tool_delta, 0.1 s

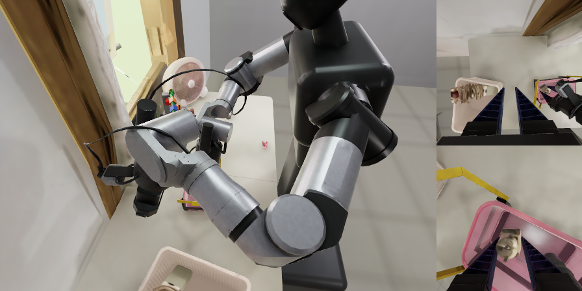R -53 802 520, -20 92 -33, -43 22 88, 50. L -171 576 335, -31 95 4, 13 0 99, 26. Camera 828, 1 71 70, 100 -1 0

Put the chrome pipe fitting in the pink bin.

R506492487501501500500 L500500500500500500501
